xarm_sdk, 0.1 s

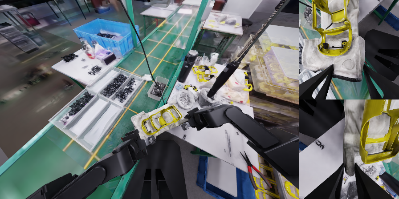R 374 -194 96, 23 22 -95, 85 42 31, 26. L 260 79 118, 42 -24 -88, -86 -41 -30, 74. Base. Camera 220 25 599, 51 1 -86, 1 -100 -1
right.set_servo_cartesian([373.8, -193.7, 96.4, 162.1, -5.2, 118.1])
right.set_gripper_position(223)
left.set_servo_cartesian([260.4, 79.4, 118.2, -161.2, -22.0, -71.8])
left.set_gripper_position(630)
base.move(0.0, 0.0, 0.0)

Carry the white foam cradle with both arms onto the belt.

right.set_servo_cartesian([391.2, -171.2, 95.1, 162.5, -5.3, 122.3])
right.set_gripper_position(0)
left.set_servo_cartesian([257.9, 92.6, 117.0, -161.8, -21.7, -67.2])
left.set_gripper_position(287)
